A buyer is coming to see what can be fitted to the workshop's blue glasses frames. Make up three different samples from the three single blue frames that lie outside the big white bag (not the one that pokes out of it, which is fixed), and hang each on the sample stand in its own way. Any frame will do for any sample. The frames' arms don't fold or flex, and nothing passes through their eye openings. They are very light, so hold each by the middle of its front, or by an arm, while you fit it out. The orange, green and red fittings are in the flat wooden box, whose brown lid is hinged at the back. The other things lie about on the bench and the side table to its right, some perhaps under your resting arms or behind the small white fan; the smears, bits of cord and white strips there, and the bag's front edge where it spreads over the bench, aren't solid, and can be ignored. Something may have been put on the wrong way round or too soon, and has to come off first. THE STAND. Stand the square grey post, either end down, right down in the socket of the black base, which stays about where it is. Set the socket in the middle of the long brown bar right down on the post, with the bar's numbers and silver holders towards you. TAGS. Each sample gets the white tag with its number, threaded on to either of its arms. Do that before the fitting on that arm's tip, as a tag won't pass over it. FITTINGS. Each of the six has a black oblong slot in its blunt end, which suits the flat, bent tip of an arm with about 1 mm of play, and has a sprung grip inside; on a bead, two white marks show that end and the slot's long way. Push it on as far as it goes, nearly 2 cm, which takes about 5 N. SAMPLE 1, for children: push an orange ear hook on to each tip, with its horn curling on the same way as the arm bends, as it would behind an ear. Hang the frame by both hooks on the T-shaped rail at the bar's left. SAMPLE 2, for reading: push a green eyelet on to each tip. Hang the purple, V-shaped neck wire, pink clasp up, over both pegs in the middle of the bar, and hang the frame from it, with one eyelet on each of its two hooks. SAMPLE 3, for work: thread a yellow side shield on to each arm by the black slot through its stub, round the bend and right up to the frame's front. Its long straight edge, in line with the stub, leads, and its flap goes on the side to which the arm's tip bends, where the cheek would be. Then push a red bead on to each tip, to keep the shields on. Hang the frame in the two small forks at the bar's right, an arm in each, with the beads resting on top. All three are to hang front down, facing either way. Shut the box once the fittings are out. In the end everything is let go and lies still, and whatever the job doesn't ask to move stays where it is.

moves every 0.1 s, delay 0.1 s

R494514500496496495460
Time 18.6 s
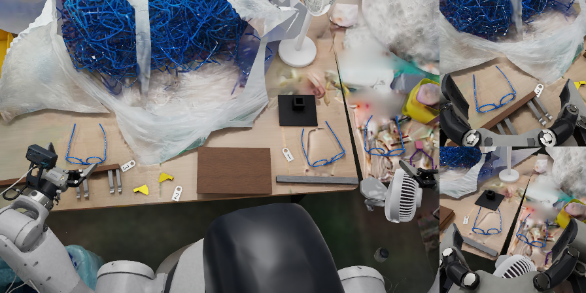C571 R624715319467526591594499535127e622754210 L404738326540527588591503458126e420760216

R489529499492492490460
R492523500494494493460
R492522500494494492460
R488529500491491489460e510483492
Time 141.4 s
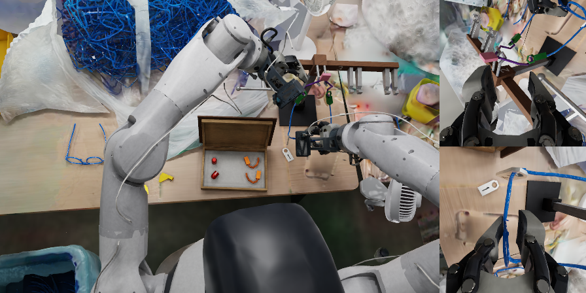C571 R566756342459585533498463593017e613656260 L552710361576564495437572469044e457671300

R500501501
hold
hold
hold
R500503505505500500490
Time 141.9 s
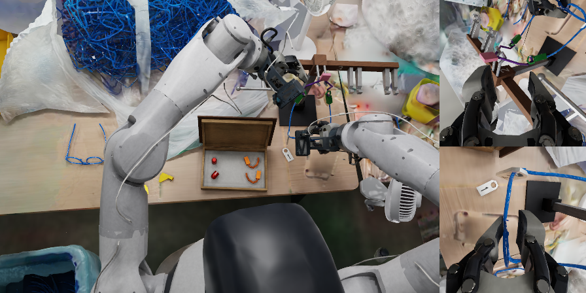C571 R566757343459585533498463593017e613657261 L552710361576564495437572469044e457671300

R500506511510500500490
R500509511510501500490
R501511510509501500490
R501511510509501500490
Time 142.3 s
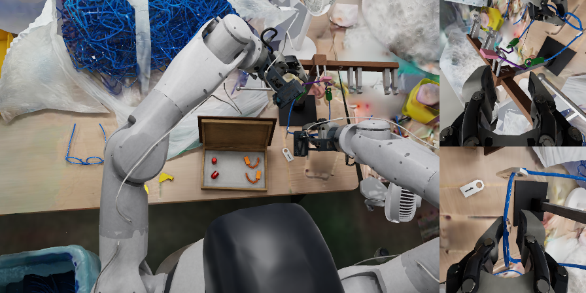C571 R565758348459579545498450587017e615659262 L552710361576564495437572469044e457671300

R501511510509501500490
R501510510509500500490
R501510510509501500490
R501508511509501500490
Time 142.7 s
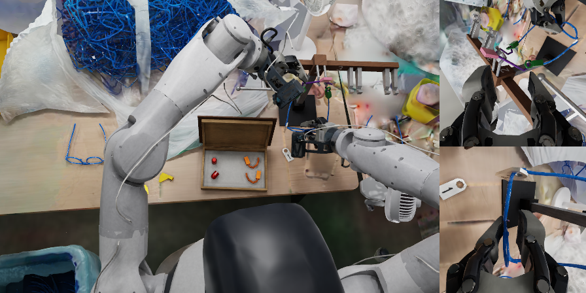C571 R565761353459572557498437578017e617662264 L552710361576564495437572469044e457671300

R500507512509500500490e507514507
R501506513509501500490e507515508
R501505514509501501490
R500503508505500500490
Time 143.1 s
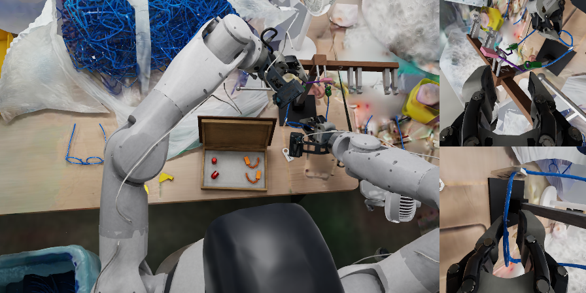C571 R565763358460563567499427568017e618667268 L552710361576564495437572469044e457671300

R501503507504501500490
R500501510506501500490
R501504509506500500490
R501503505503500500490
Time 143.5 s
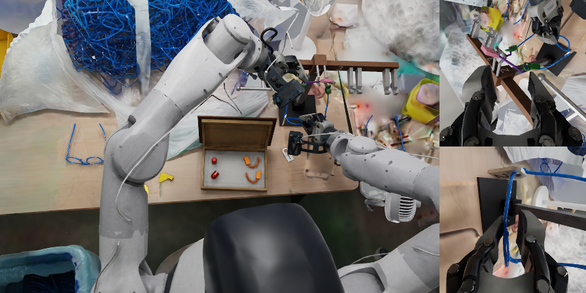C571 R565764362460558571499422563017e618670270 L552710361576564495437572469044e457671300

R501502503502501500490
R500500505504501500490
R500502506504500500490
R501503506503500500490
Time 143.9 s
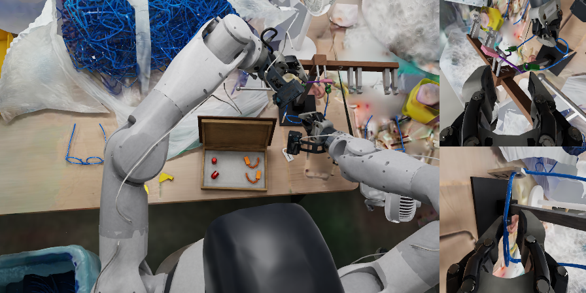C571 R565764364460554574499419558017e618671272 L552710361576564495437572469044e457671300

R501502506504500500490
R500501504
hold
hold
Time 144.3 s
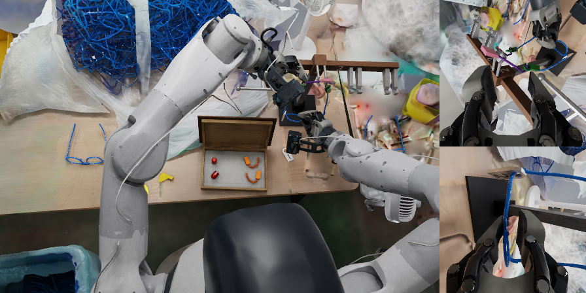C571 R565765366460550577499416554017e618673274 L552710361576564495437572469044e457671300

hold
hold
R500499500500501500529
R500499500500500500529
R500500500500500500523
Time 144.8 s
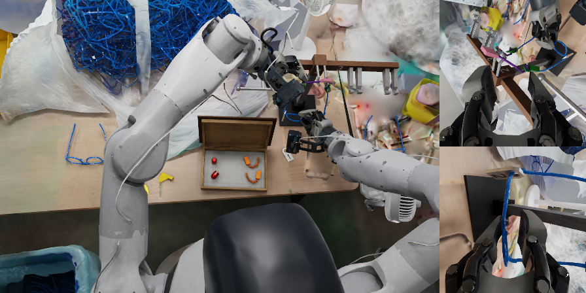C571 R565765366460550577499416554030e618673274 L552710361576564495437572469044e457671300

R500500500500500500506
hold
hold
hold
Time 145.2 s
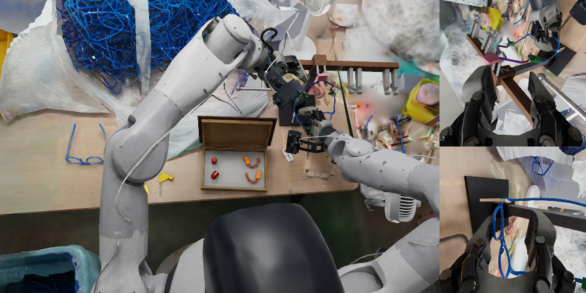C571 R565765366460550577499416554044e618673273 L552710361576564495437572469044e457671300

R505494492
R509489483
R507493487
R506494488
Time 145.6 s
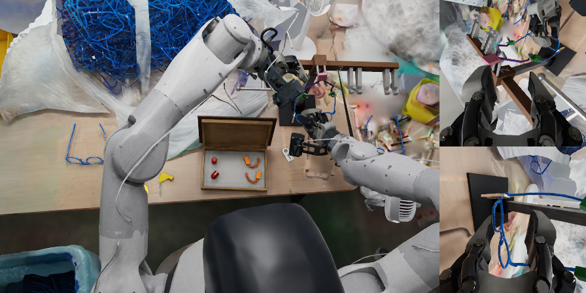C571 R567763363460550577499416554044e620671270 L552710361576564495437572469044e457671300

R507493487
R508492487
R505495492
R504497493
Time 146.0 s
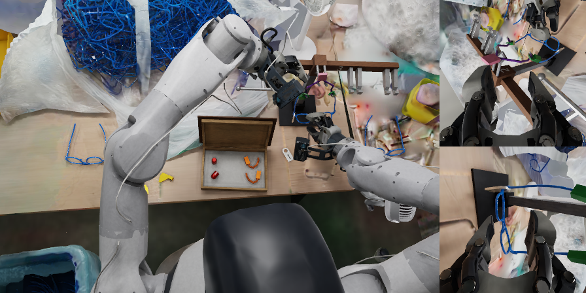C571 R569760359460550577499416554044e622669265 L552710361576564495437572469044e457671300

R504497492
R504497492
R503497494
R503498494
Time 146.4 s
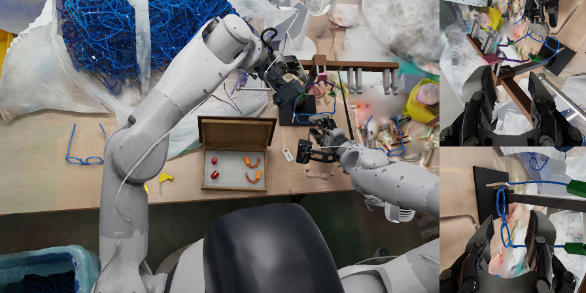C571 R571758356460550577499416554044e623667262 L552710361576564495437572469044e457671300

R503498494
R503498494
R502498495
R501499497
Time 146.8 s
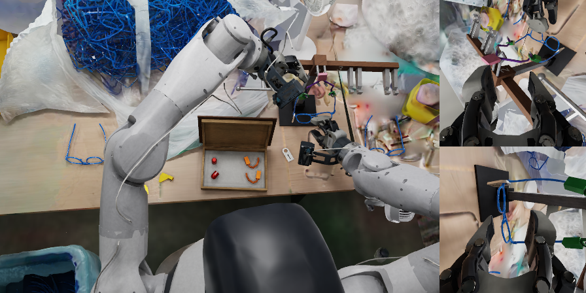C571 R572757354460550577499416554044e623666260 L552710361576564495437572469044e457671300

hold
hold
R500501498
hold
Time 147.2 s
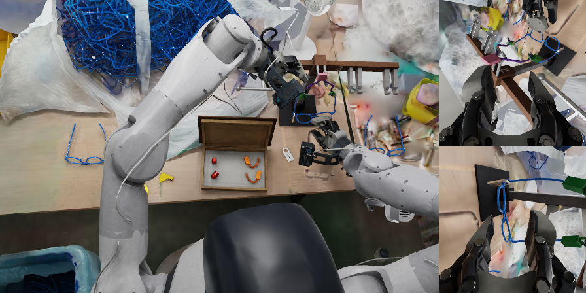C571 R572757354460550577499416554044e623666259 L552710361576564495437572469044e457671300

hold
hold
hold
R511496498495501498500 L490507491502502502513
R522493495489503496500 L480513482503504504513
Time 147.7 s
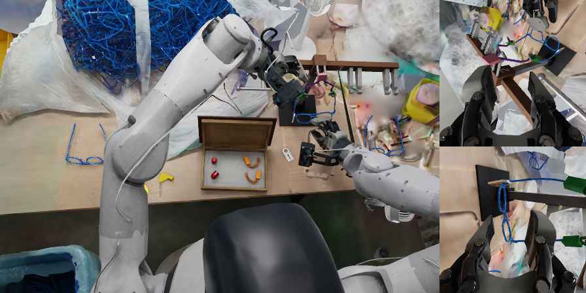C571 R572757353460550577499416554044e623666259 L552710361576564495437572469044e457671300

R528486498490504496500 L475514478503505505508
R527488498490503496500 L475514478503506506500
R528492498489503495500 L474516479503506507500
R528493498490503495500 L475515480503505506500
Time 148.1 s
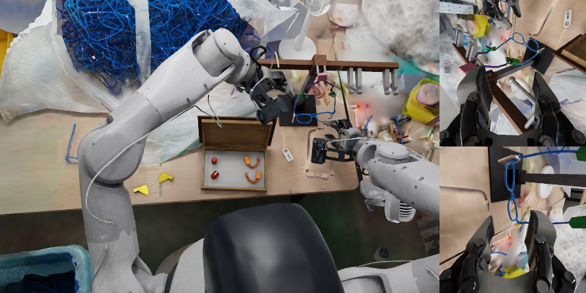C571 R582755350466567567497429570044e621660252 L541717352571570492430568477057e445666298

R528495498490503495500e495493494 L474515481503505506500
R528497497489503495500e496495498 L473516481503506506500
R527496498489504496500 L474516482503505506500e478498494
R527498498489504496500 L473516483503505506500e478499494
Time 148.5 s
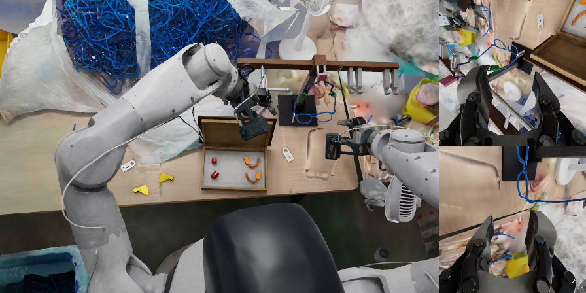C571 R593754348474579555495442581044e618656251 L530724344563577490423562486057e436663295

R528501498489503495500 L474515482503506505500
R527504497489503495500 L474516483503506506500
R527505497489503496500 L473516484503505506500
R527507496488503496500 L472517484503506506500
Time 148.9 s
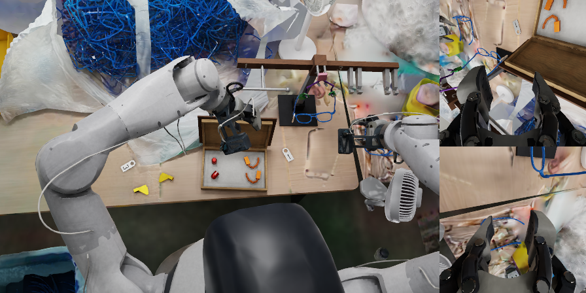C571 R604755346481589542495457590044e615655254 L520732338556582489417556495057e428662292

R528507496488503495500 L472517485503506507500
R527509496488503495500e496507517 L473516486503505507500
R528511496488503495500e496508520 L472516486503505506500e483502492
R525511497489503496500 L472517487503506506500e482503493
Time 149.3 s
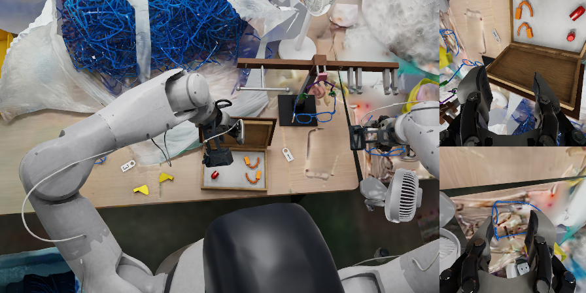C571 R614758344488595527497472596044e613656259 L510738332548587489413548503057e423661289

R526513497489503495500 L473517486502506506500
R528515496488503495500 L472519486503506506500
R527516496488503495500e485513531 L471518488503505506500
R526518497488503495500e483516533 L471518489503505507500
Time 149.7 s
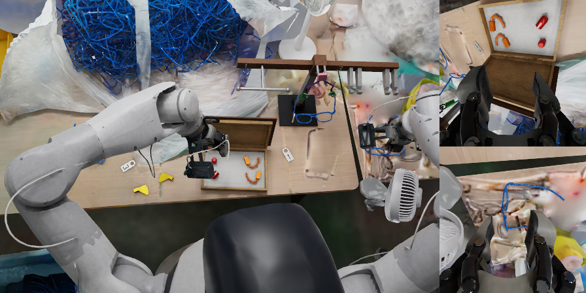C571 R624763341494599511500489599044e611660268 L498746327539592489409540513057e417662286

R529521494487503494500 L470518490503506507500
R528523494488503495500 L471517491503506506500
R515514498494501498500 L471518492503506507500
R506505500e485505513 L471519492503506507500
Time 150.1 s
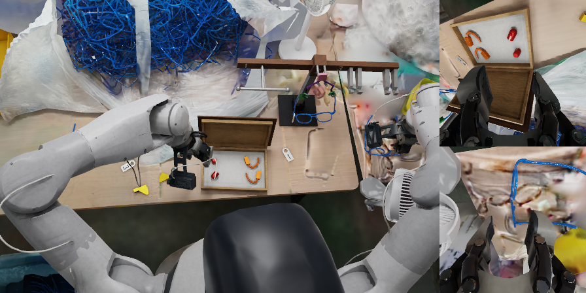C571 R635771339501600493504507600044e606669280 L484754323527596491407529523057e412662283

Re482499511 L471518492503506506500e486506493
R503500500 L470518493503505507500e486507493
R502501500 L471519493503505507500
L473519493502505506500
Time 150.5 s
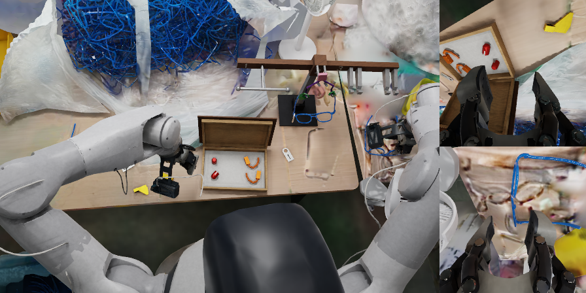C571 R636772339501600492504508600044e602670284 L472762320517598494407518533057e408663280

Re483501510 L483512495501503503500
Re479502512 L486508499502503503500
R504500498 L485508501502503504500
R502500499 L486508500501502503500
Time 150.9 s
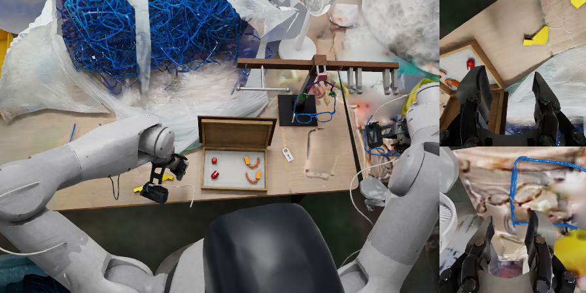C571 R636772340500600493504507600044e598670286 L465767319511599496408512538057e406664279

L489506500501502502500
Re486504508 L490505500501502502500
Re484504510 L492504500501502502500
R503501499 L494503500
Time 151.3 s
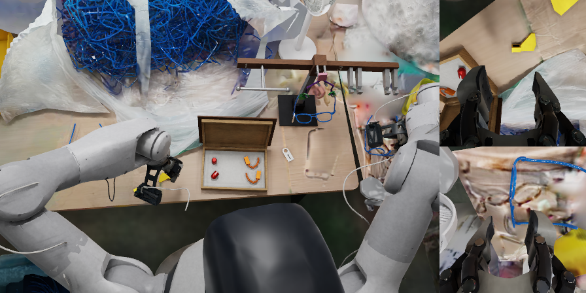C571 R636771340500600493504507600044e595671288 L460770318507600496409508541057e405664278

R501501499 L495502501501501501500
L494502501
Re489504506 L495502501501501501500
Re487505508 L495502501501501502500
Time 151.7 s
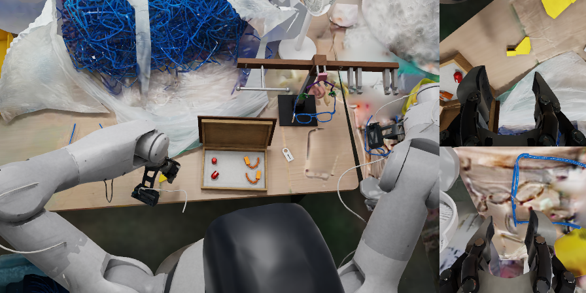C571 R636772339501600492504508600044e593671289 L458771318506600497409506542057e405664278

R502501499 L497501501
hold
hold
hold
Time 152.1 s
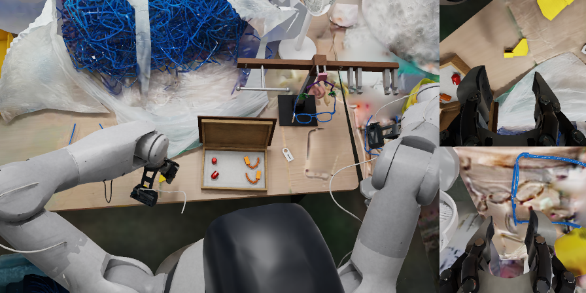C571 R636772339501600492504508600044e590673291 L457772318505600498410505543057e405664278

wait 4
R500513501
R500523502
R499526500
R499521500
R499515500
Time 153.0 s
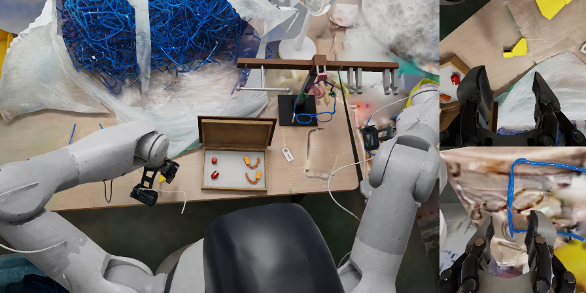C571 R636778340501600492504508600044e591676292 L457772319504600498410505543057e405664278

R500512500e496509505
R500510500e495509505
R502509498
R501507499
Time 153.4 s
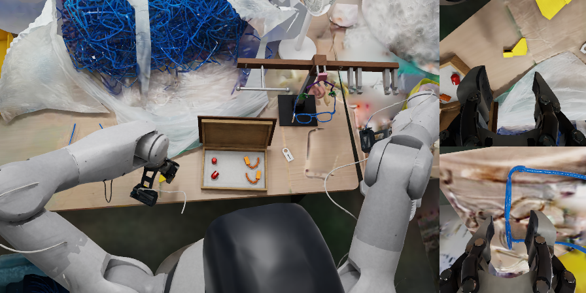C571 R636784340501600492504508600044e590680294 L457772319504600498410505543057e405664278

R501506500
R500506500
R500506499
R500507499
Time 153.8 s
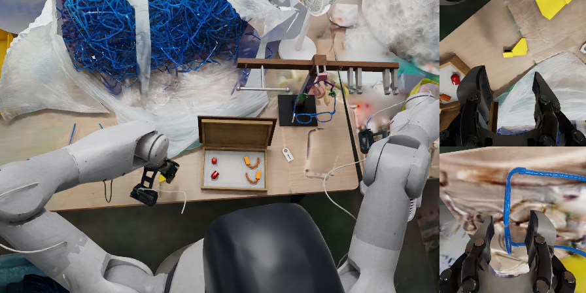C571 R636786340501600492504508600044e590682295 L457772319504600498410505543057e405664278

R500505499
R500502500
hold
hold
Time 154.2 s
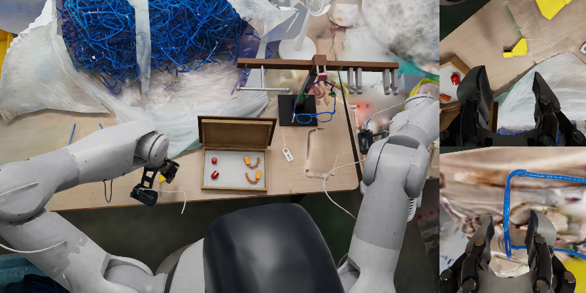C571 R636788340501600492504508600044e590683295 L457772319504600498410505543057e405664278

hold
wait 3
R500500499500501499460
R500500499500501499460
R499500500500500500469
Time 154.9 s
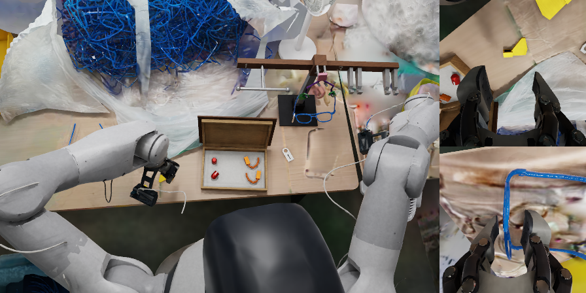C571 R636788340502600492505508600024e590683295 L457772319504600498410505543057e405664278

R500499501500500500483
R500499501500500500483
R500499500500500500483
hold
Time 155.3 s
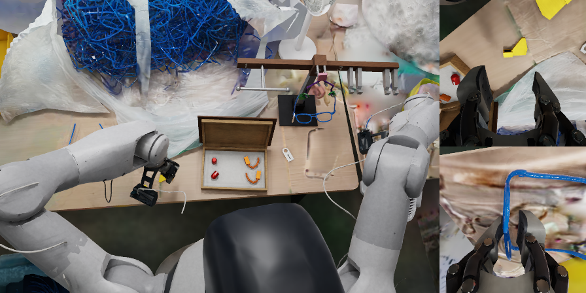C571 R636788340502600492505508600018e590683295 L457772319504600498410505543057e405664278

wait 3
L500512499
L499522499501500500500
L498525496
L498521496
L499512497
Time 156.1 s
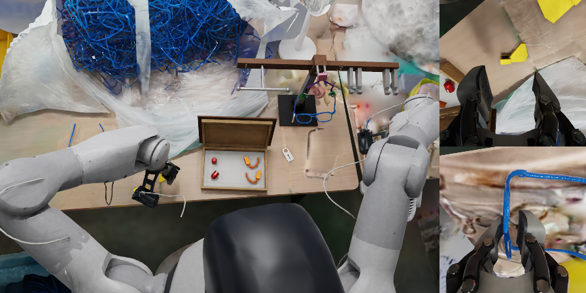C571 R636788340502600492505508600018e590683295 L457779319504600500410504543057e406667281

L499510498
L500511499
L500511498
L500510498
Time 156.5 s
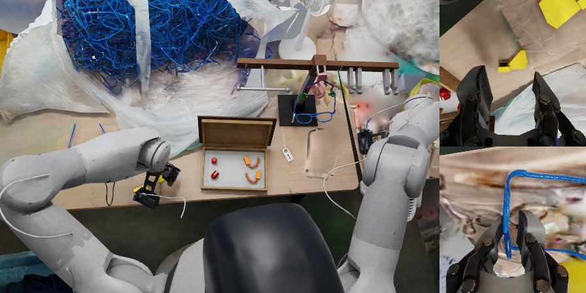C571 R636788340502600492505508600018e590683295 L457783319504600500410504543057e406669282

L499507498
L499505498
L500505499
L500505499
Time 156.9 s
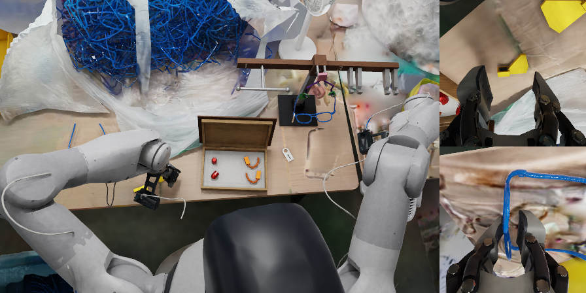C571 R636788340502600492505508600018e590682295 L457785319504600499410504543057e407670283

L500504498
L500504498
L500505498
L500505499
